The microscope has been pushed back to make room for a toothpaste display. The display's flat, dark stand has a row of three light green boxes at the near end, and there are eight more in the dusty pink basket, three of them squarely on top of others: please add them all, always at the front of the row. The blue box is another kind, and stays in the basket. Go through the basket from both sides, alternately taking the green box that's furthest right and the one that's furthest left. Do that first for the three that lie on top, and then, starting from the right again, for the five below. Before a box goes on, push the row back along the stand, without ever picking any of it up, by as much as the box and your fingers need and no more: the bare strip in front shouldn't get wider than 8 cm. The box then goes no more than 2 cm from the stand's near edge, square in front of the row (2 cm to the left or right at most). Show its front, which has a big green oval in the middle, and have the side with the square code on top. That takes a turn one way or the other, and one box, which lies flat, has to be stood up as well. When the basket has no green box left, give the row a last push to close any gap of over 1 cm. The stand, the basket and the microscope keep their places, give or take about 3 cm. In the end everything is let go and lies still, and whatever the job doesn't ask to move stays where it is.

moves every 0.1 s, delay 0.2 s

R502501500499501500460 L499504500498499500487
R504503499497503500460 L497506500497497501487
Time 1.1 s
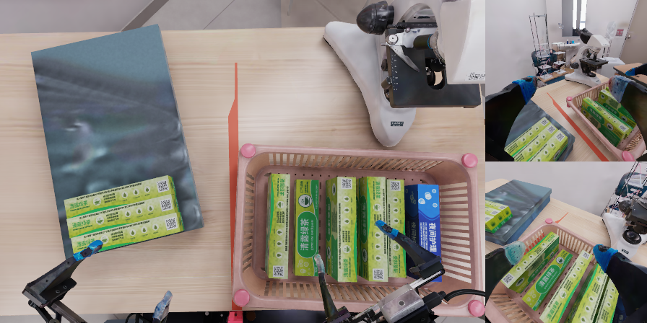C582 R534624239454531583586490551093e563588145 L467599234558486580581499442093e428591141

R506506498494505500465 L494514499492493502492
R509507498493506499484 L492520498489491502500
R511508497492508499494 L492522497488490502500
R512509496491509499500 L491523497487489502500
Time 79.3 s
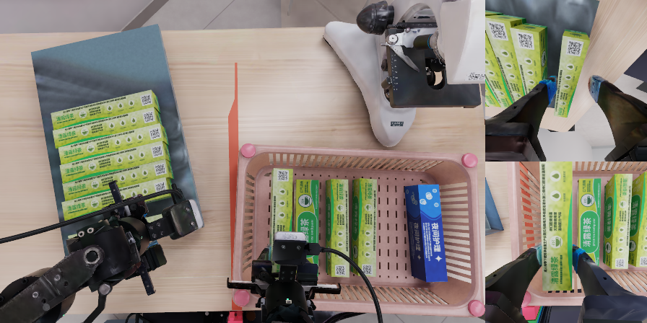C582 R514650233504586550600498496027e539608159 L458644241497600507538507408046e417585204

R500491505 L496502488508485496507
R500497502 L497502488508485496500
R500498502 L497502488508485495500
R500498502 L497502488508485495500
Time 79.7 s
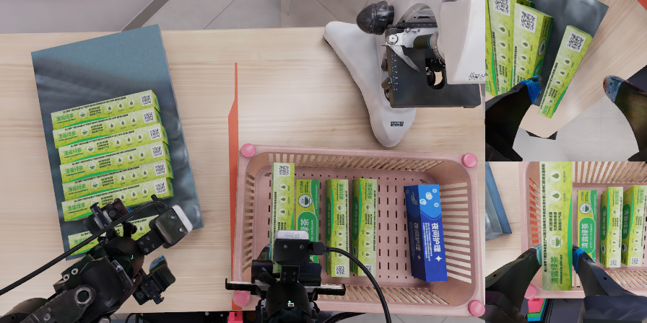C582 R513644234503586551600499496027e537608160 L457645238500598518556515418079e413585198

R500497502 L496502488508485495500
R501498502 L497502488508485495500
L496503488508484495500
L497503489508484494500
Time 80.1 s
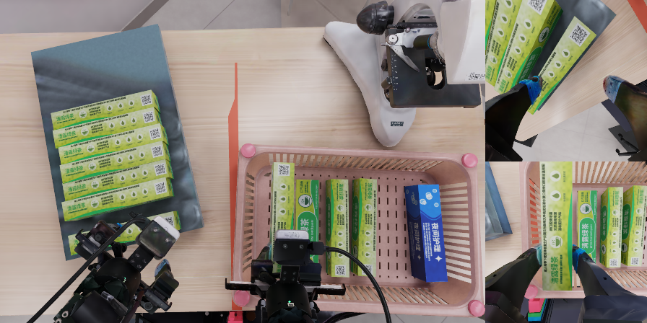C582 R513644234503586551600499496027e537608160 L456645234501595532576520438079e410585190

L496503489507484494500
L495504490507484495500
L495504491507484495500e503512472
L496505491507485494500e510520459
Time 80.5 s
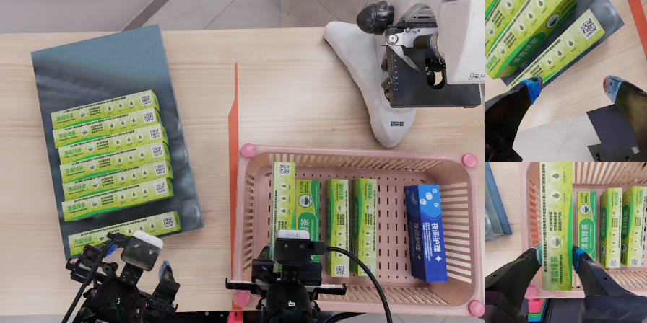C582 R513644235503586551600499496027e537608160 L455646232499590544590520461079e409585184

L498506491506484493500
L496508491506483493500
L495509494507482493500
L492512495505482493500
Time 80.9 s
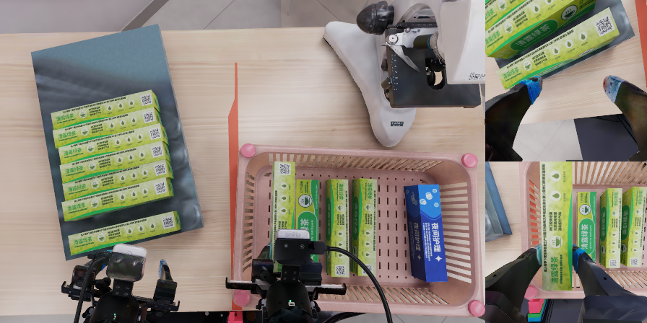C582 R513644235503586551600499496027e537608160 L453648230495584554597516483079e413591171

L492513497505483493500
L491514501506483494500
L491516501505483493500e532514476
L492515507503487495500e530514485
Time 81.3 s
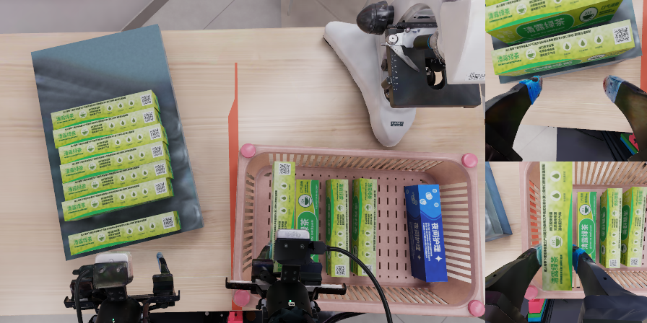C582 R513644235503586551600499496027e537608160 L451651231490579561599507507079e421597159

L492513511501492497500
L493507519501497499500
L494501525e514512511
L496498524e517512509
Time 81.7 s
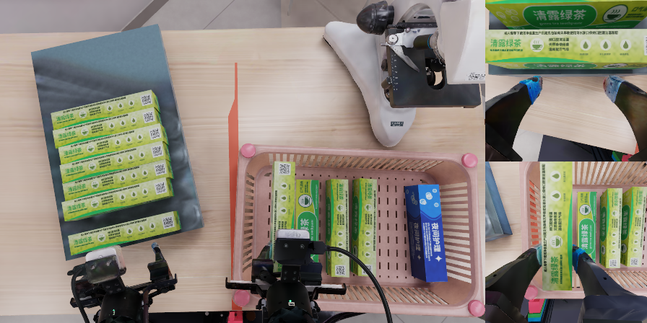C582 R513644235503586551600499496027e537608160 L447657233484577561597501523079e431602155

L496497521
L496497519
L496498518
L497498518e513508509
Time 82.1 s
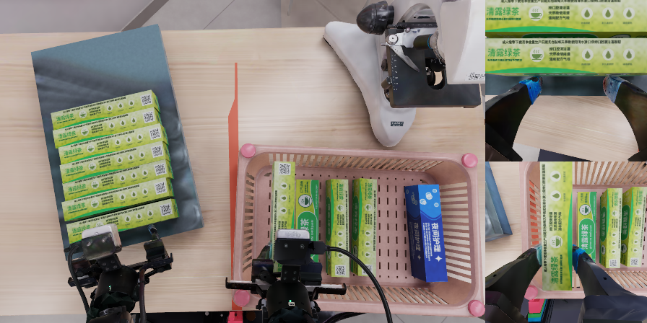C582 R513644235503586551600499496027e537608160 L446657241485578561597501524079e435606159

L496496521e515509510
L495494523503499500500
L494493523503499501500
L494493521504500501500
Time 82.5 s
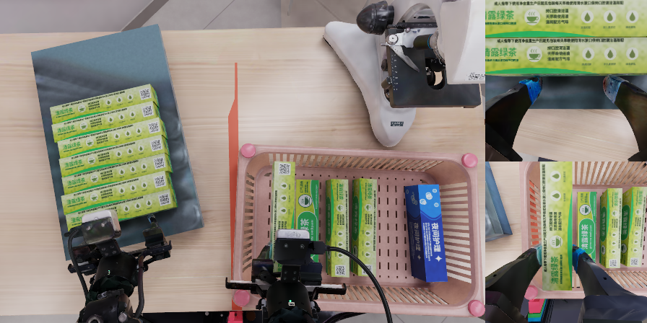C582 R513644235503586551600499496027e537608160 L445658245486579559597500523079e438609162

L494493519504500501500
L497493509504500501500e507502501
L499492501503500501500e508501494
L500487496
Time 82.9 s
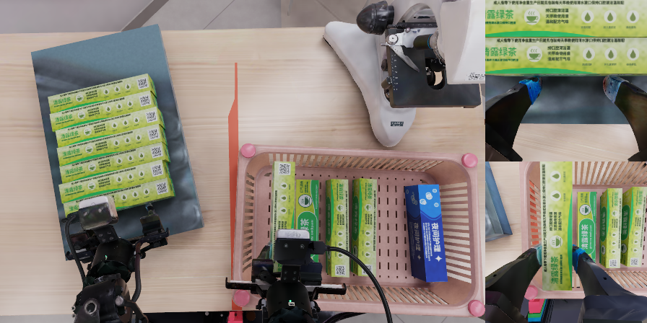C582 R513644235503586551600499496027e537608160 L444658250486579560597500524079e439610166

L501484495
L501486494
L500490494
L499491496e504500494
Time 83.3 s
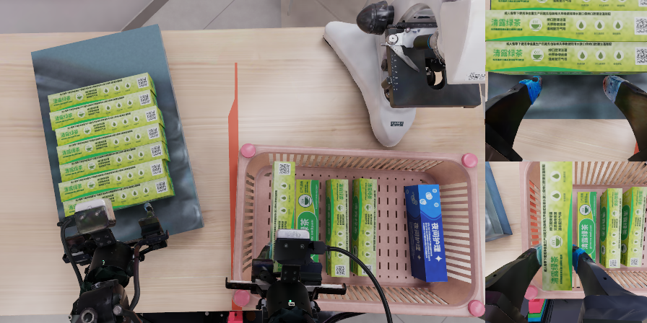C582 R513644235503586552600499496027e537608160 L445654249486577562597499523079e441610164

L499491498e506500495
L501491498
L501491498
L501491498
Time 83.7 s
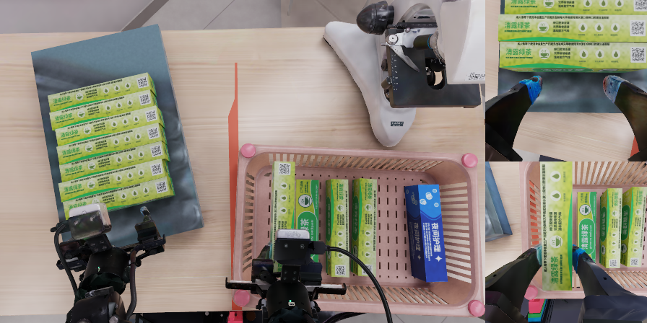C582 R513644235503586552600499496027e537608160 L444651248485577562597500524079e441610162

L500494499
L500497499
hold
hold
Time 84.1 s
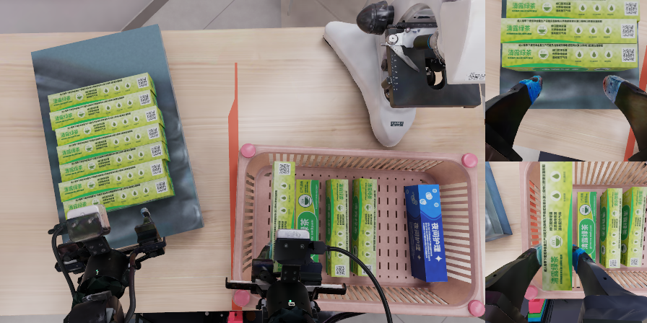C582 R513644235503586552600499496027e537608160 L445648247486577562597499524079e442609162

hold
hold
hold
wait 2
R500499503501500498490 L502495504500501499477
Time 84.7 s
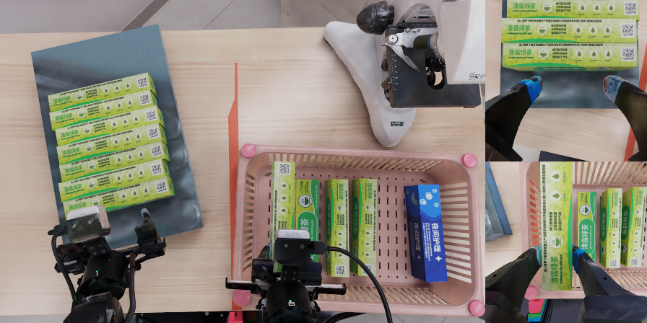C582 R513644235503586552600499496027e537608160 L445648247486577562597499523079e442609161

R500497506502499497490 L506489508499503497477
R499497509503499496490 L511479516498505493486
R497497510503498495490 L515471523498506491500
R497498509503498495490 L513471523500505492500
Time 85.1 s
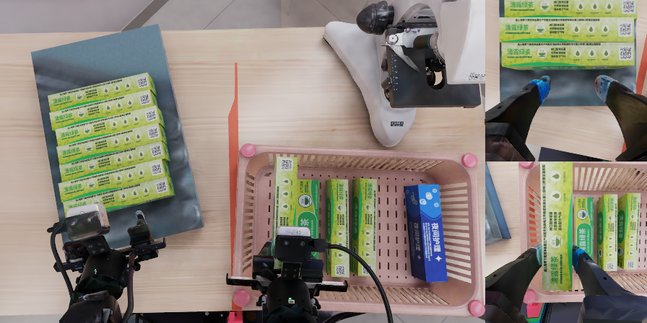C582 R514642237506584554600496495027e537609161 L446647247489580559598497521057e441610164

R498497509503498494490 L515473523500505492500
R498497511503498494490 L517474523498506491500
R497496513504498494490 L519471527498506491500
R498496513504498493490 L520474526498505491500
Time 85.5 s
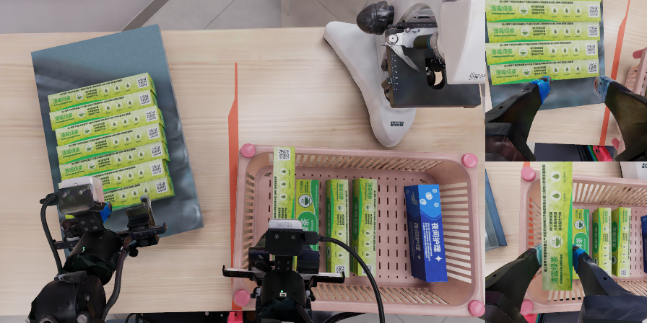C582 R514641241511580559599489497027e535610165 L452637254504583556598486515056e440611175

R497496513504498493490 L523475526498505490500
R497496513505498494490 L525478524497506490500e497489539
R498496513505497493490 L527478524497506490500e496486538
R498495514505497492490 L525481523497505492500
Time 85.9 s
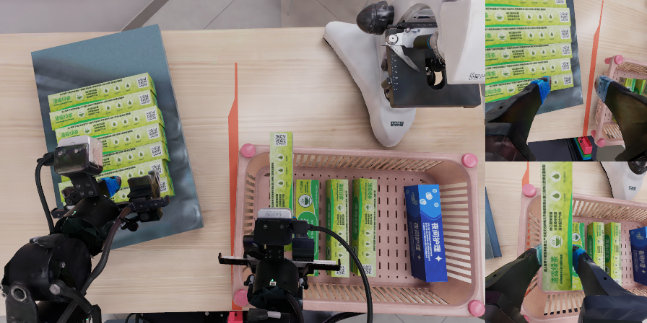C582 R513639247516575564598480498027e534611169 L460628264518584552596474509056e440609189

R498495514505498493490 L525482522497504493500
R497495514505498494490 L531484519497504493500
R498495515505498493490 L535484518497505493500e507484529
R498495514505498493490 L534486516497505493500e505483526
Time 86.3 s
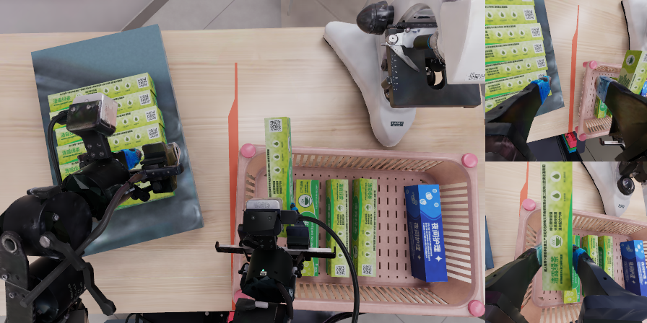C582 R513637252521569570596472499027e533611172 L469621272529583547593465505056e441604202

R498495514505498493490 L531488515497504496500
R498495514505498493490 L535490513497504496500
R498494514505498493490 L540490510497505495500
R498495511504498494490 L535492507498504497500e510486517
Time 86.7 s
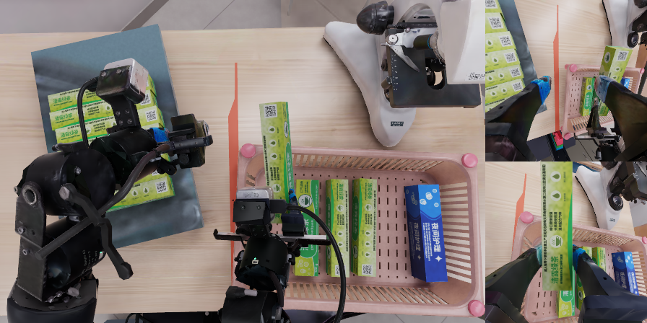C582 R513634258525562575593463499027e532611176 L480617278538583541591458502056e444599211

R498497509503499495490 L529494504498503498500e505486514
R498498507503499496490e504500509 L522496503499503500500
R498498506503499497490e505500509 L518497503
R500498505502499497490 L518496501499502499500
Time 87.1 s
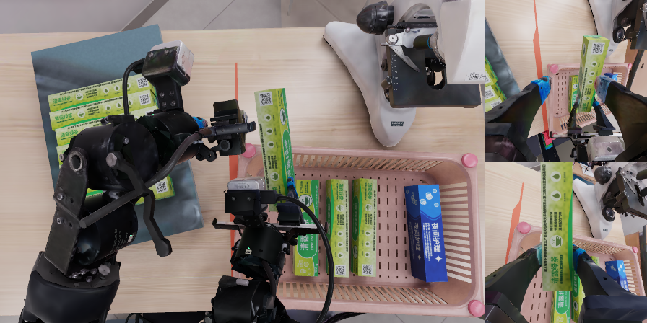C582 R512633262528556578590457499027e531611179 L493615280543583536589454499056e449595217

R501500503 L514497501e501491508
R501500502501500498490 L511497501e498490507
R501500502501500497490 L507498501500501502500
R500499503502499497490 L506499502
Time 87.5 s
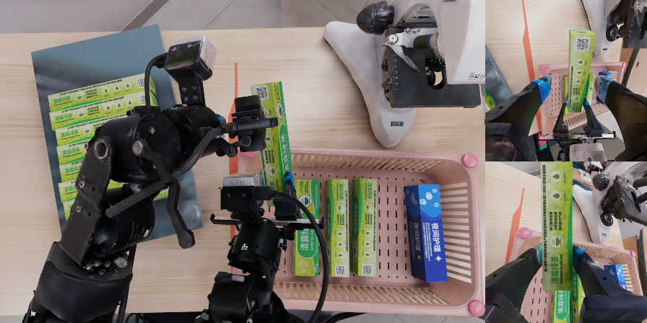C582 R511632264528554580589455499027e532611182 L499614280546582534588452498056e451593219

R500498504502499498490 L509498501
R500498503 L511498500499501499500
R501499502 L508498501e500494505
L504498502e497494504
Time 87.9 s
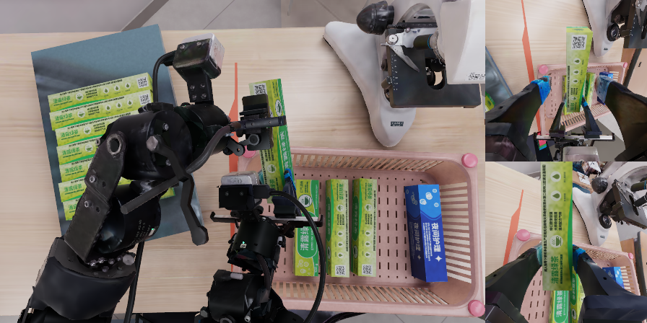C582 R511631265529552580588453499027e532611182 L501614281544583534589454498056e451591220

L500498501
L498499502
hold
L501498501
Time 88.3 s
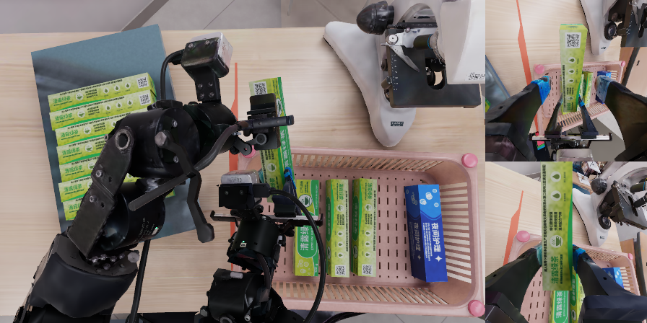C582 R511631265529552581588453499027e532611183 L502614280545583533588453497056e451590221

hold
hold
hold
L502504503
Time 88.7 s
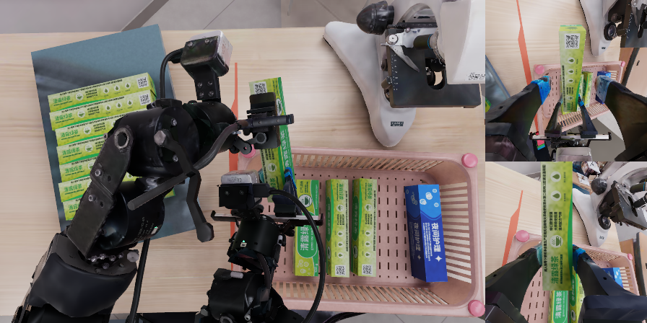C582 R511631265529552581588453499027e532611183 L502613281545583533588453497056e451590221

L504507506499500501500
L508513508
L512514510499502500500
L512517508
L511516506
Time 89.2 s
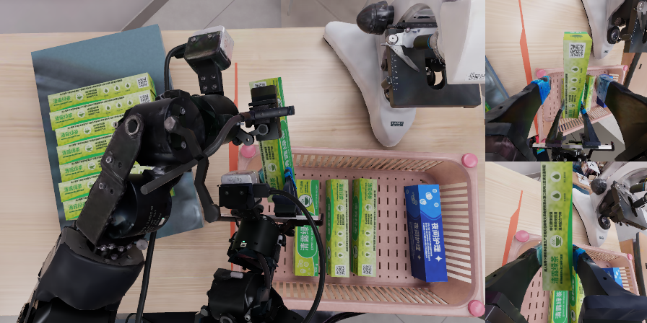C582 R512631265529551581588453499027e532611183 L503617284544584533589454499056e454589222

L509512503e505495503
L508509502e502495503
L502505502500500501460
L500502501500500501460
